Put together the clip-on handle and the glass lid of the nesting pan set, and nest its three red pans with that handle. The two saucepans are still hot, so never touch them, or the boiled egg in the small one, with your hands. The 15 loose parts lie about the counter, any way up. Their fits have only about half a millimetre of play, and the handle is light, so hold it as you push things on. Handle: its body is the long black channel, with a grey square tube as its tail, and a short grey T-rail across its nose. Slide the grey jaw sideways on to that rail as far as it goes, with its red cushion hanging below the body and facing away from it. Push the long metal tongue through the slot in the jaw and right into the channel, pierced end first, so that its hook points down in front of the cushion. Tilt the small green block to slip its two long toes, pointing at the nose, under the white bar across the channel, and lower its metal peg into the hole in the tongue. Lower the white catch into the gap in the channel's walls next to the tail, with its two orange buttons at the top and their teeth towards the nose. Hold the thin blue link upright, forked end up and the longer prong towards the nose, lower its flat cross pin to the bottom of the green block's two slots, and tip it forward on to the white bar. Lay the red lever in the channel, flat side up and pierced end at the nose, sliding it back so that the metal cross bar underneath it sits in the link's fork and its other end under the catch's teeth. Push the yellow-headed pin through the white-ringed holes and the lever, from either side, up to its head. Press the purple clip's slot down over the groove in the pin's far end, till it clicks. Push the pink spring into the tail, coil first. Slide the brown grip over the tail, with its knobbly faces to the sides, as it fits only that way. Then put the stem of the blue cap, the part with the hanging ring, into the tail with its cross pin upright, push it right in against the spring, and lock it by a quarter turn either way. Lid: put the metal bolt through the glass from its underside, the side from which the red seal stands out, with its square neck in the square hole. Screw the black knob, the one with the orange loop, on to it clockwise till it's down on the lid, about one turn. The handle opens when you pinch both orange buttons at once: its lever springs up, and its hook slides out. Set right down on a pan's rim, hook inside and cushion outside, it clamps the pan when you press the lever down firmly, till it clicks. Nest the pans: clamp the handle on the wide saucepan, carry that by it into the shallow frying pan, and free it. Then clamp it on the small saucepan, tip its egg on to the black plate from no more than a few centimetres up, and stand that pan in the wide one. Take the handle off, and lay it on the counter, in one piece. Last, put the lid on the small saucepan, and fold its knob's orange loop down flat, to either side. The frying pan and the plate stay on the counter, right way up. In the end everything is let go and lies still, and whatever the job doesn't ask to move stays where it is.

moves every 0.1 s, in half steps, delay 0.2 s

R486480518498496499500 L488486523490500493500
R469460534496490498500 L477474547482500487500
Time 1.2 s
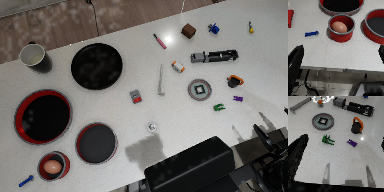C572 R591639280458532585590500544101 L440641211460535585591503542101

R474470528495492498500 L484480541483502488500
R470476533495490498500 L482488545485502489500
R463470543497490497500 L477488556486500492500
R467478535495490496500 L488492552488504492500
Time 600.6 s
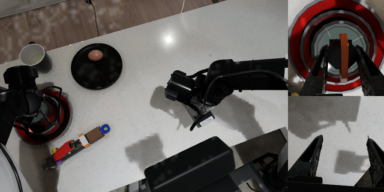C572 R537656286498600502550503413060 L407659290453587515533502594036

L502498505
L502498505
L503498503
L503498503
hold
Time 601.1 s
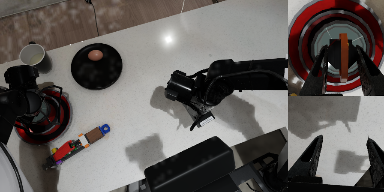C572 R537656286498600502550503413060 L407659291453587516533501594036

hold
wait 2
L496502498
L495504498
L498504499
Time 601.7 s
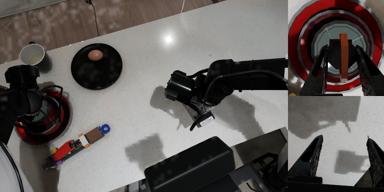C572 R537656286498600502550503413060 L408659291453587516533500594036

L504504500
L502502496
L497504492
L494504493
L494502495
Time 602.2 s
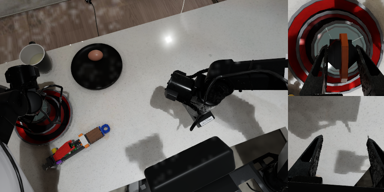C572 R537656286498600502550503413060 L408659291453587516533500594036

L496500500
L495500502
L499502502
L503504503
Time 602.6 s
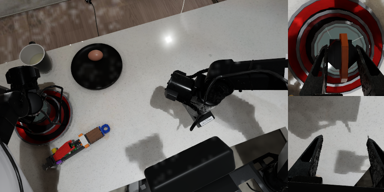C572 R537656286498600502550503413060 L407659291453587517533500594036

L504504500
L504504495
L501504492
L497502492
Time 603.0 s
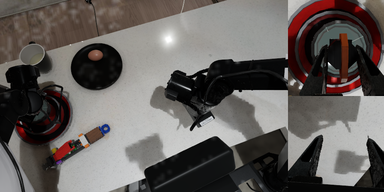C572 R537656286498600502550503413060 L407659292453587517533500594036

L496504494
L494504495
L499504497
L502504501
